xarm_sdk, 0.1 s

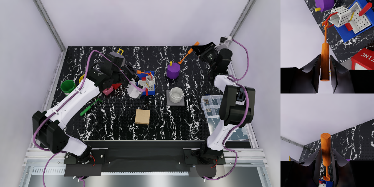R 531 -280 241, 94 34 0, 23 -64 -73, 16. L 346 47 262, 41 -67 -62, -38 49 -78, 16. Camera -176 11 952, 51 1 -86, 0 -100 -1
right.set_servo_cartesian([531.2, -279.5, 241.0, -90.2, -42.9, -69.9])
right.set_gripper_position(155)
left.set_servo_cartesian([346.3, 47.1, 261.9, -128.4, -3.2, -145.9])
left.set_gripper_position(156)

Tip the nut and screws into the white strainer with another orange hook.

right.set_servo_cartesian([531.3, -279.4, 241.2, -90.2, -42.9, -69.9])
right.set_gripper_position(0)
left.set_servo_cartesian([352.4, 62.6, 273.7, -123.1, -2.3, -149.7])
left.set_gripper_position(0)
